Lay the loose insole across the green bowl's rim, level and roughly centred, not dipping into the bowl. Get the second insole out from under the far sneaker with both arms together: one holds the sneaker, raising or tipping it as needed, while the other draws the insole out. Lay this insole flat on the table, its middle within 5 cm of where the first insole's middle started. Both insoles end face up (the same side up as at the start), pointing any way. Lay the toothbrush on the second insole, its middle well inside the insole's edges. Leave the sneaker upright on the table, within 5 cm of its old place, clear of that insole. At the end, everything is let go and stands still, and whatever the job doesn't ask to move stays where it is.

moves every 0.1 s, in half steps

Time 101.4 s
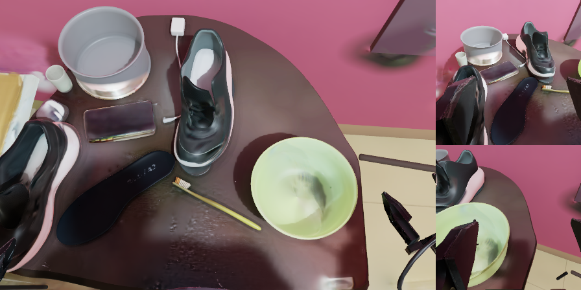C569 R571633287465529589593506535080e563636212 L430612269537525590593495464080e430631209

L511522521494510504500
L522544539490522507500
L533566556485530509500
L539576562483530511500
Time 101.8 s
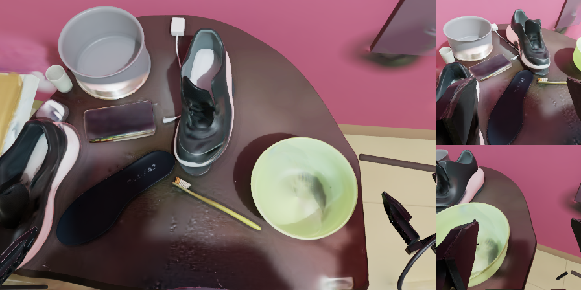C569 R571633287465529589593506535080e563636212 L434619274545531584589494454080e430631210

L545584566483528511500e493500522
L546588569483528513500e490498530
L550590571485526515500
L550590573487522515500
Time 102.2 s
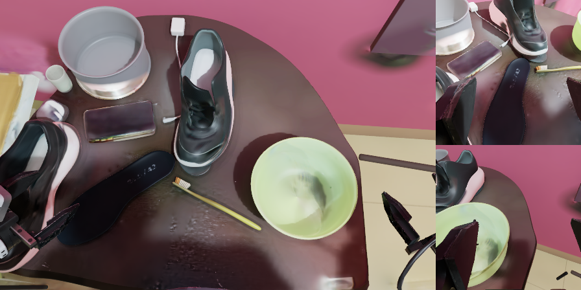C569 R571633287465529589593506535080e563636212 L443636287556544570580494440080e428632217

L552592571489520517500
L550592571491520520500
L547590563491520524500
L541590554489520525500
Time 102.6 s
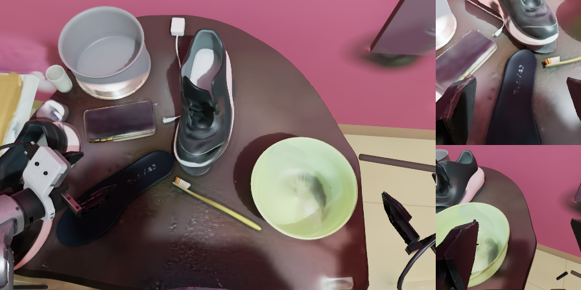C569 R571633287465529589593506535080e563636212 L451652299559554560573496431080e429634227

L528592532485520527500
L519592515480522529500
L508578502481524527500
L504560498483526525500
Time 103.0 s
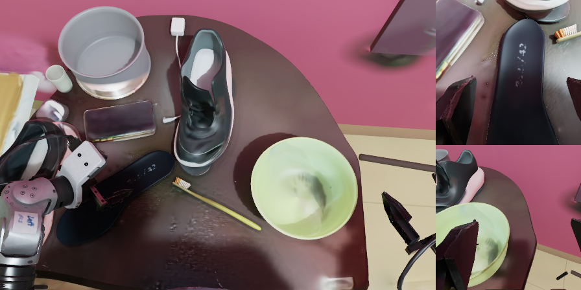C569 R571633287465529589593506535080e563636212 L454669300556570544564497423080e429633234

L500530500491518518500
L500506504499510510500
L501490510506504502500
L501484514508502500500
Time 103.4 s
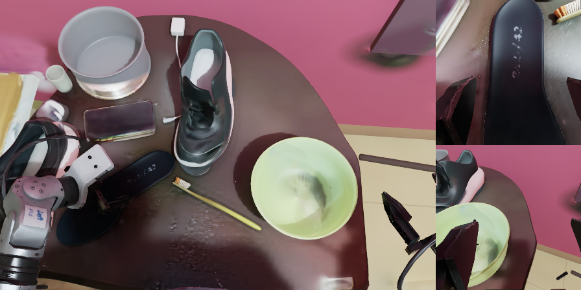C569 R571633287465529589593506535080e563636212 L454673299555575537559496420080e429633236

L499484514508502500500
L501482514508502500500
L501484512506502500500
L500488508
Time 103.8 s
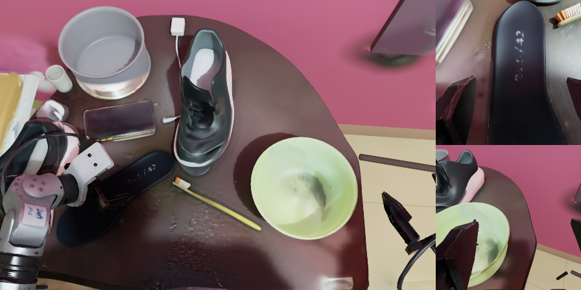C569 R571633287465529589593506535080e563636212 L455672300555574538559498419080e429633237

L500492504
L498496502
hold
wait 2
L508516502
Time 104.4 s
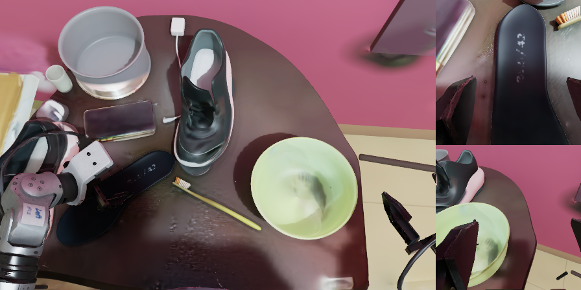C569 R571633287465529589593506535080e563636212 L455671301555574539558499419080e429633237

L516530503
L516542501
L510544499
L506540498
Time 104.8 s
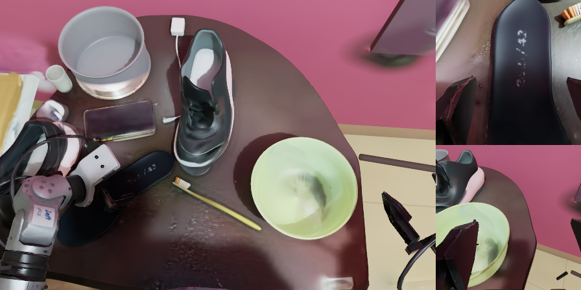C569 R571633287465529589593506535080e563636212 L456677301555574539559499419080e431635237

L504540498
L504526498
L504514498
L506506498
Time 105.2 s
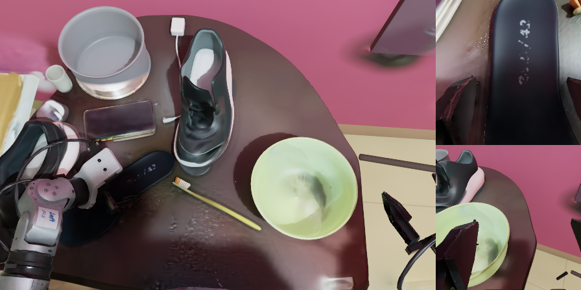C569 R571633287465529589593506535080e563636212 L456680301555574539559499419080e433636237

L506504498
L506504498
L506504498
L506502498
L504502500
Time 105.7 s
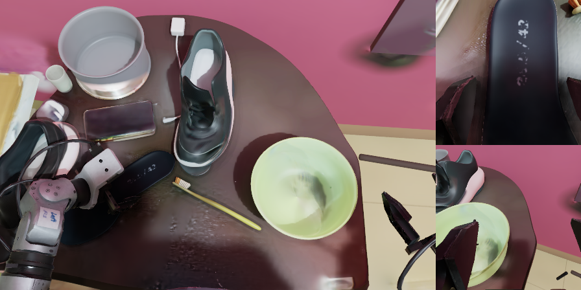C569 R571633287465529589593506535080e563636212 L456681301555574539559499419080e433636237

hold
L502504500
L500508498
L500506500
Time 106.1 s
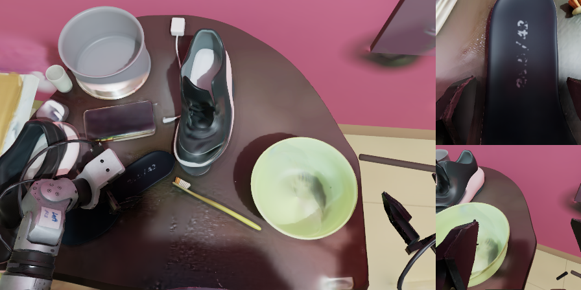C569 R571633287465529589593506535080e563636212 L457681301555574539558499419080e433636238

L498504500
hold
hold
hold
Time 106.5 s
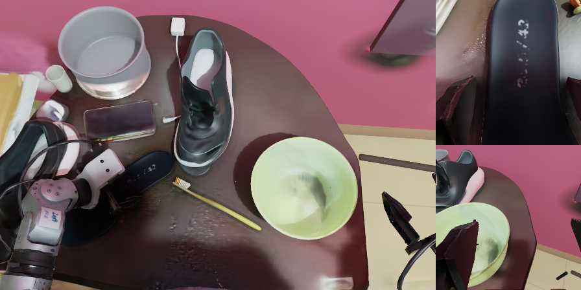C569 R571633287465529589593506535080e563636212 L457682301555574539558499419080e433636238

hold
L500506498
L500510498
L500510498
L498508496
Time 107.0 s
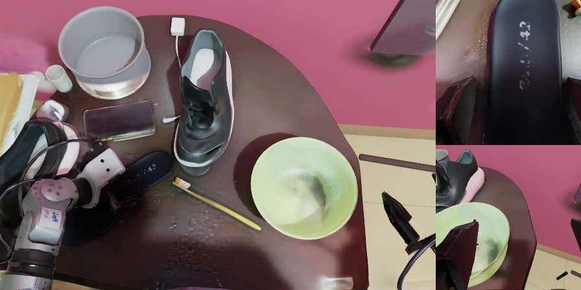C569 R571633287465529589593506535080e563636212 L457682302556573539558500419080e433636238

L498508494
L498508494
L498508494
L498508494
L498508494
L498508494
L498508494
L500508494
L498502494
L498498494
L500498494498498500460
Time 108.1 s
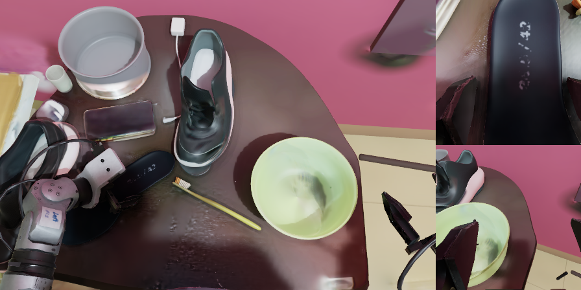C569 R571633287465529589593506535080e563636212 L457682302555573540558500419080e433637238

L498500496498498500460
L500500496498500500460
L498500496498500500460
L498500496498500500460
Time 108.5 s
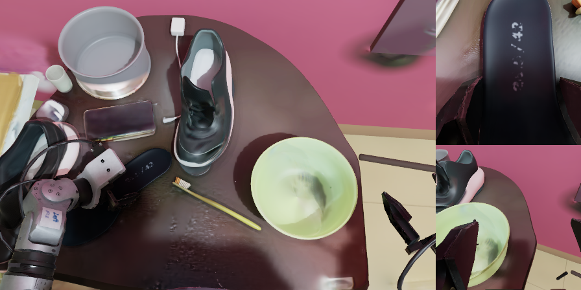C569 R571633287465529589593506535080e563636212 L457682301555574540559500419067e433636238

L500472500
L500446502
L490416493502486500490
L485402485504474500490
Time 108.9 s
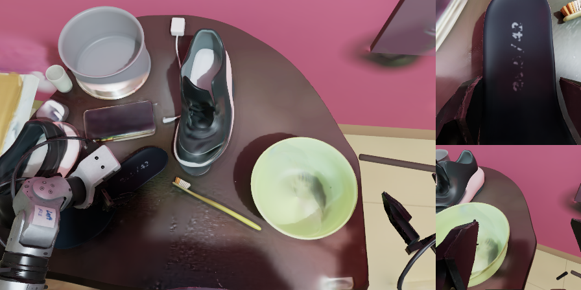C569 R571633287465529589593506535080e563636212 L455674299552576539562497422067e431634236

L481392473502464502490
L484386469502458504490
L523404473504480502490
L561426479504502500490
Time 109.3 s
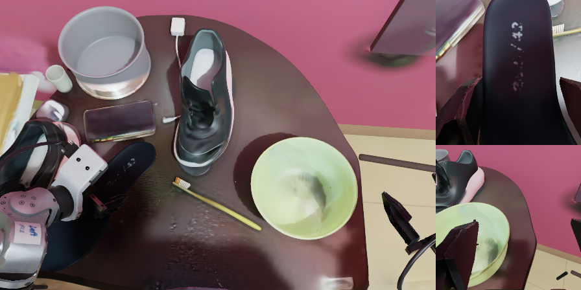C569 R571633287465529589593506535080e563636212 L455659294544577547575498434067e428632233

L595454491504524498490
L608474494502534498490
L614488494500540498490
L612490494502540498490
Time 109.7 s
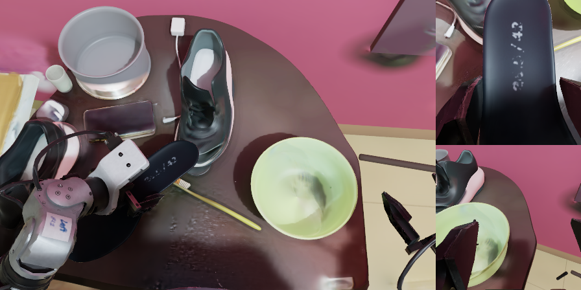C569 R571633287465529589593506535080e563636212 L472651294553575540562498422067e431631244

L614492496500538500490
L614492498500536502490
L614494502498526506490
L612500504495520510490
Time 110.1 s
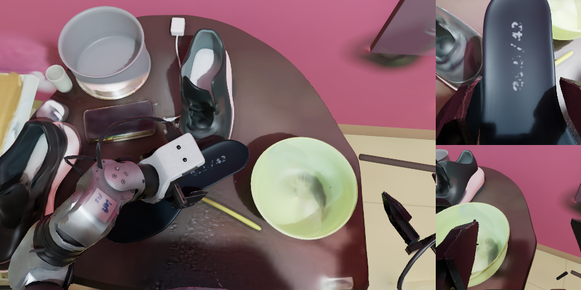C569 R571633287465529589593506535080e563636212 L494649295559575530544501410067e442628259

L616502494489514509490
L614504500489504511490
L612506502491496510490
L612506506494492506490
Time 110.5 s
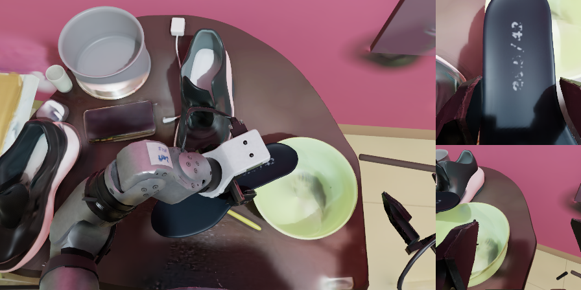C569 R571633287465529589593506535080e563636212 L512649295556579525540500408067e455622270

L609506514500484500490
L607502520504478496490
L605500526509474490490e576488496
L605496528511472489490e568482494
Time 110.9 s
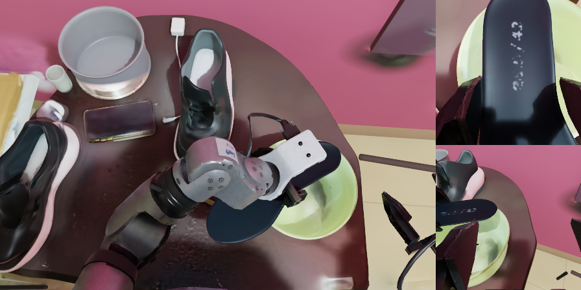C569 R571633287465529589593506535080e563636212 L532651295554579528548498412067e473623270

L583506520509478488490
L566512509507486490490
L533516514508490494490
L520522509506494496490
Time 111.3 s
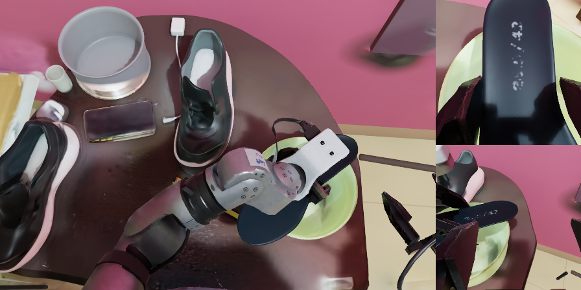C569 R571633287465529589593506535080e563636212 L542656298553576537558499419067e479623268

L514522505
L512520503
L512508503
L510498505
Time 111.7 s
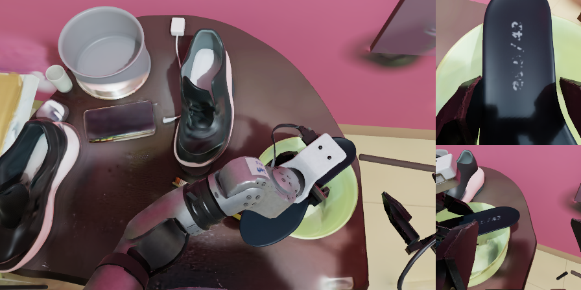C569 R571633287465529589593506535080e563636212 L543659299554575538559499419067e479625267

L506496502
L506494500
L506494500
L506494500
L506494500
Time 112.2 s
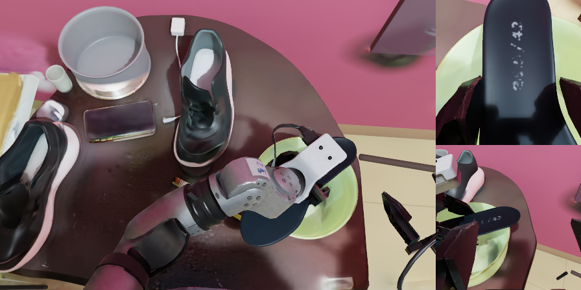C569 R571633287465529589593506535080e563636212 L543660299554575538559499419067e479625267

L504496500
L504496500
L504496500
L502496500
L502496502
hold
L502498502500500500514
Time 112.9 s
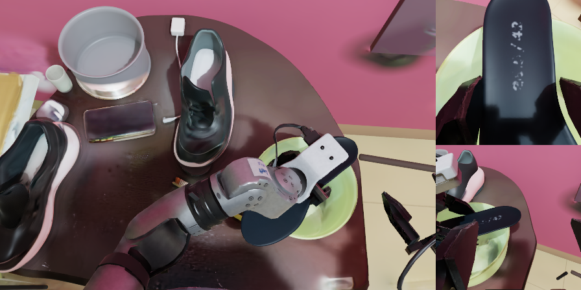C569 R571633287465529589593506535080e563636212 L543659299554575539558500419067e479625267

L500498500500500500514
L500498500500500500511
hold
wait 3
L490474495500502498500
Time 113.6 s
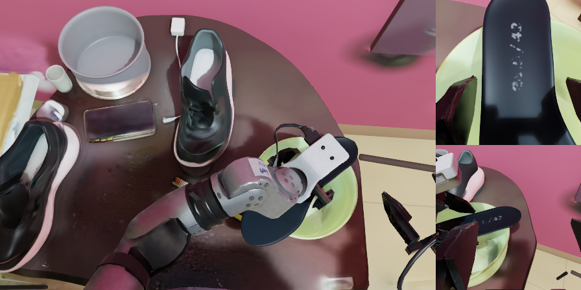C569 R571633287465529589593506535080e563636212 L543659299554575539558500419079e478625268

L480450491502506496500
L453448483498508492500
L425460484495506490500
L397478483495502486500
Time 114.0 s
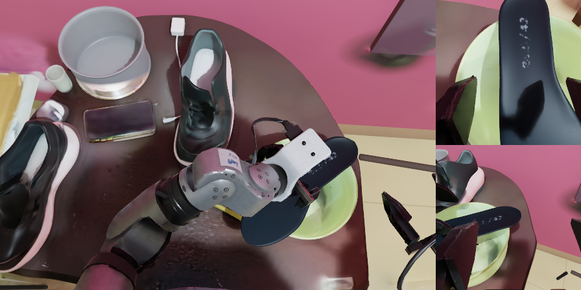C569 R571633287465529589593506535080e563636212 L536652298557573537556498417079e473626269

L383488482497500486500
R475502515498498498500 L379490480501494484500
R450506529494496496500 L379490484503488486500e374512455
R416508544494490496500 L378494488505482490500e379500446
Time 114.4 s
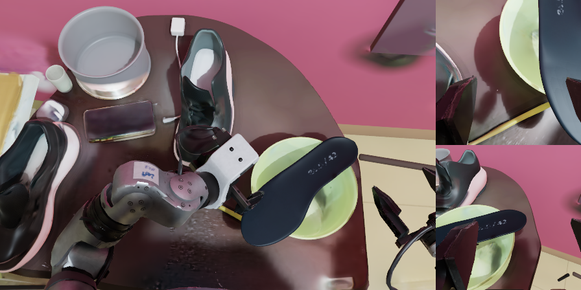C569 R566633290463530588593506537080e563637214 L509652296558570542563495422079e450632261

R399512549494486498500 L378500494504476494500
R387514552496486502500 L386506496502470498500
R383516554496486502500 L375510509504462504500
R381516556494488504500 L375516517504458506500
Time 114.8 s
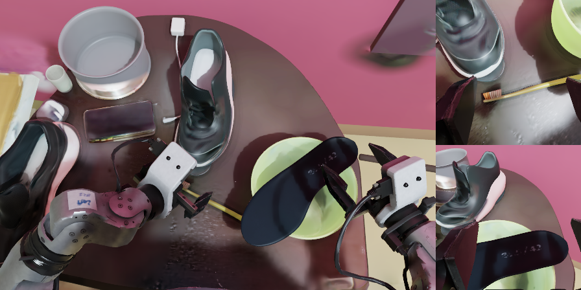C569 R547634300456530585590507544080e559640224 L487654295548570553576497435079e434631249

R383516558492488502500 L371520521502456508500
R383518560490492503500 L374520525504456508500
R385520562490496501500 L378518526504456508500
R386522564486500501500 L401514521504464500500
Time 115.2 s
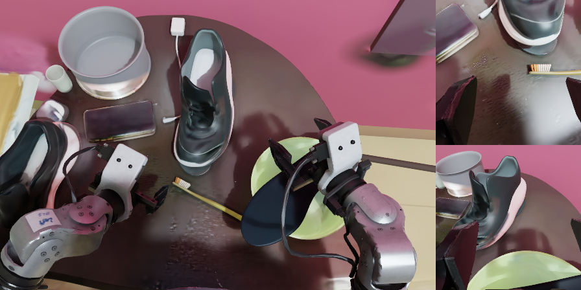C569 R528636311453532582588512546080e551642239 L467659298531572562589501455079e427629238

R388520568486502499500 L419510518504470494500
R388520568482506495500 L449504513504482496500
R390520568480510491500 L472500509504490500500
R397518561479514485500 L484502503
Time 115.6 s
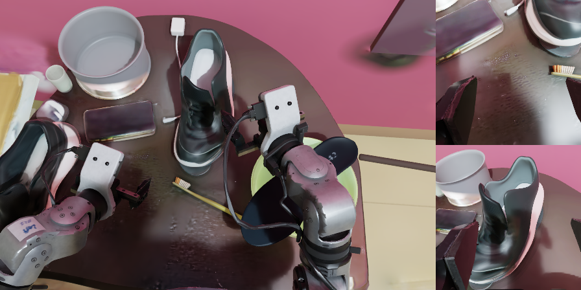C569 R510638324458540581591516539080e536639252 L461659300527569567593499463079e425628234

R407516555479516479500 L486504499
R428512544480522469500 L488506499
R444510535480524461500 L488506497
R469506518487516471500 L492504500
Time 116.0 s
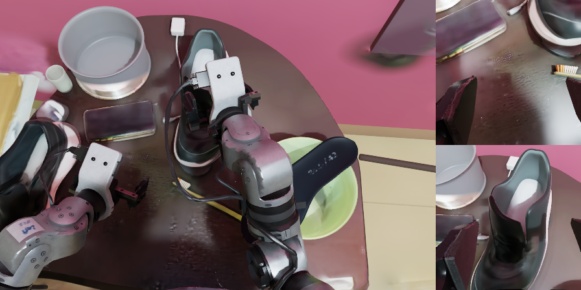C569 R498640331475556579596506526080e521631260 L460659300526569567593500464079e425628233

R490504507495508484500 L494504500
R496494502502500494500
R488484501504496496500
R484482501506496496500
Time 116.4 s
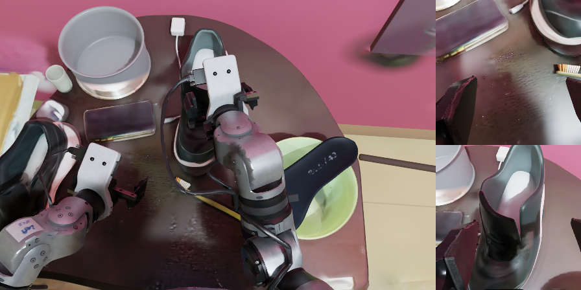C569 R499642332481560578597503522080e519629261 L459660300525570567593500464079e425628233

R484482501506496496500
R486482501506496498500
R490486501
R494492500
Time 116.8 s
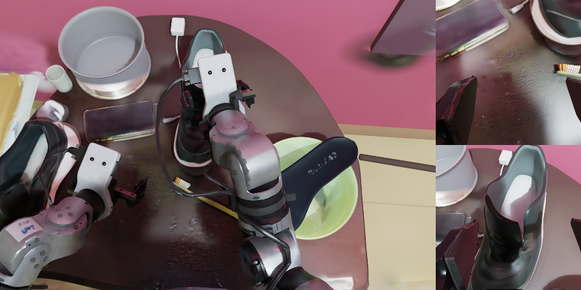C569 R498641332480558579597501524080e519628261 L459660300525570567593500464079e425628233

R498494500
hold
hold
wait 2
R491520512
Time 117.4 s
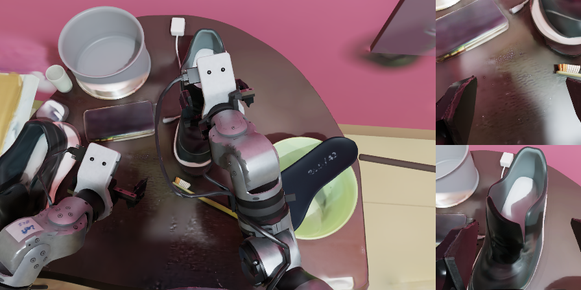C569 R497640332480558579597501524080e519628261 L459660300525570567593500464079e425628233

R485540523500498500500
R482546531
R484542529
R490534530
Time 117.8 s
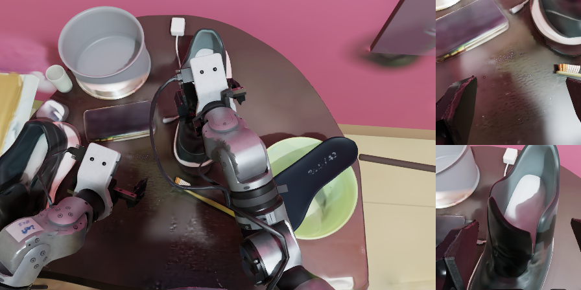C569 R494647336479558579597501525080e519628262 L459660300525570567593500464079e425628233

R494528530
R499518520
R501512510
R502504504500500500460
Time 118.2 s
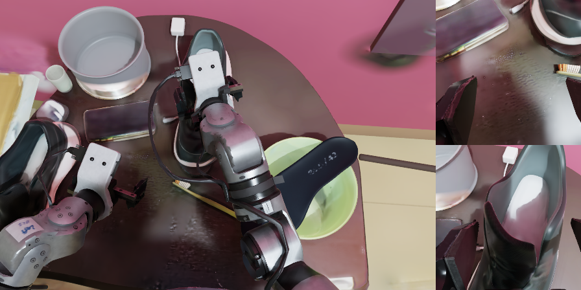C569 R493650339479558579597501525074e519626263 L459660300525570567593500464079e425628233

R502500502500500500460
R502498502500500500460
R502498500500500500460
R502498500500500500460
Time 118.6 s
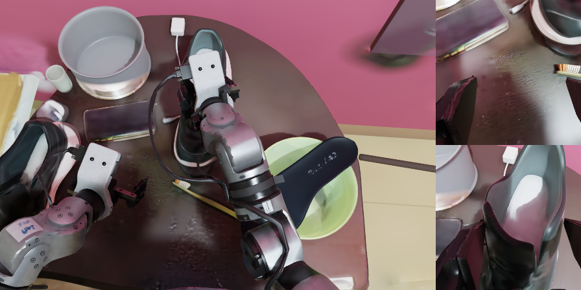C569 R494650339479558579597501525068e519626264 L459660300525570567593500464079e425628233

R502478502
R500458502
R501438512504500500490 L526512507502496496500
R501424524512502503490 L551526513506490494500
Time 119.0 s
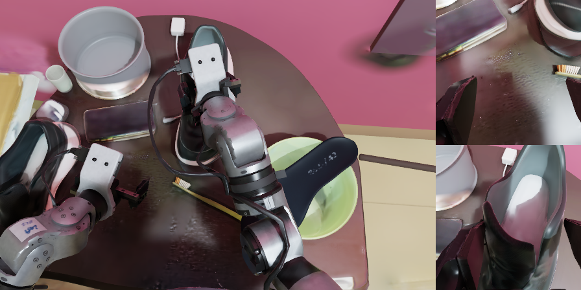C569 R494647339480560577597500526068e519624265 L460660300525570567594500465079e426629233

R500420536516502503490 L581538514507488490500
R500422542518500503490 L593540513505488490500
R502436538516500501490 L596540511502486494500
R502444534514500501490 L594538509500486498500
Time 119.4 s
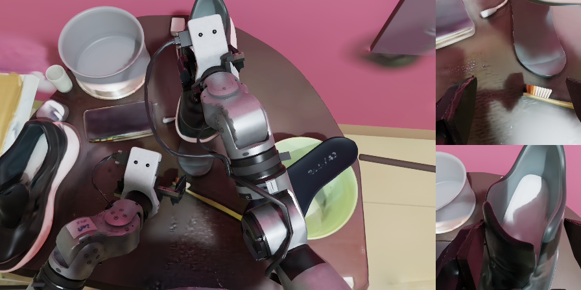C569 R495635345481554582597497525068e519617269 L475667302524566571596494473079e437640237

R497464520510500503490 L574532508502480508500
R497478512506500502490 L560526507503478514500
R498484506506500504490 L536514504503486512500
R496484506506500504490 L518504503504496508500
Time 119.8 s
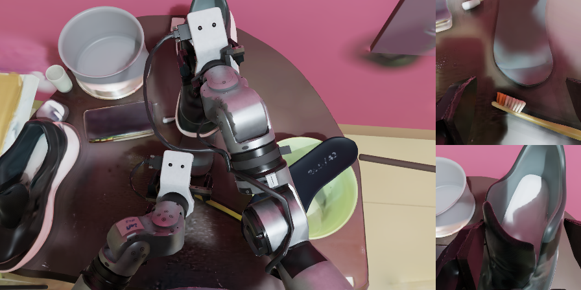C569 R495633347481553583597497525067e519615270 L485673304511567573599499486079e450646239

R496480506506500504490 L508496500
R498482506506500502490 L512494501e512504499
R498484506506500502490 L514492501e512504499
R498486504 L510492501
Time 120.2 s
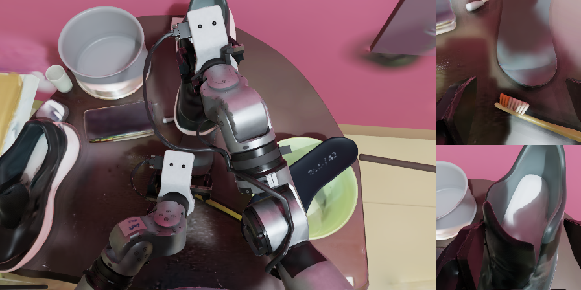C569 R495631347480551583597498525067e519615270 L485673304509567574599501487079e451647239

R498490504 L512494499
R500494502 L508496498
L508498498
L504498500
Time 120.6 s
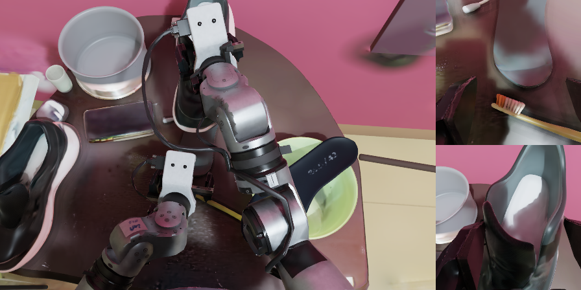C569 R494630348480550584597498525068e519615270 L486672304510566574599501486079e451647239

hold
hold
hold
L505508516
L512518533500498500500
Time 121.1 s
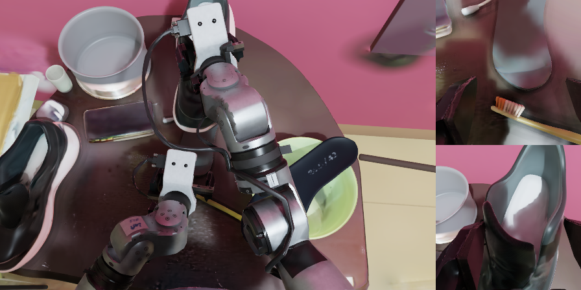C569 R494630348480550584597498525067e519615270 L486673306511566575599501485079e451646240

L514528541
L512534539
L505536528
L503536518
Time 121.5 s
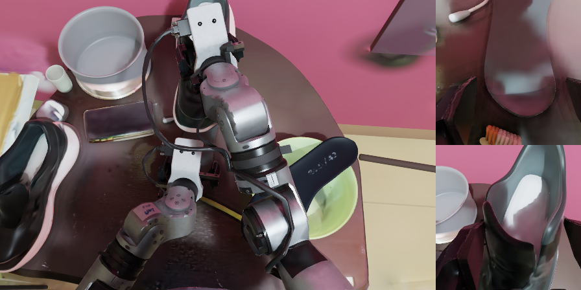C569 R494630348480550584597498525067e519615270 L488678311510566574599501486079e454646244

L499534510
L502528508
L500518506
L500508504
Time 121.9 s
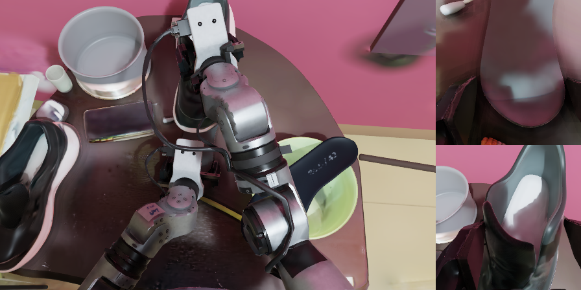C569 R494630348480550584597498525067e519615270 L489681313510566575599501486079e455646244

L498506500
L498506498
L498506498
L498506498
L498506498
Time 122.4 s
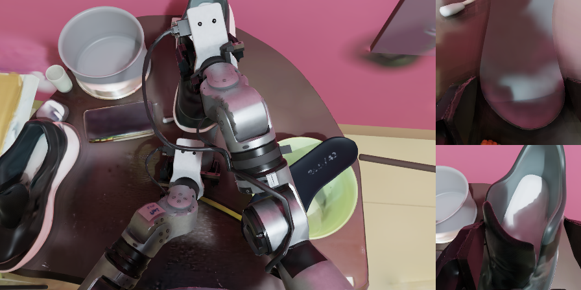C569 R494630348480550584597498525067e519615270 L489681313510565575599501486079e455646245

L498506496
L498506496
L498502496
L498500496
L498500496498498502460
L500500498498498500460
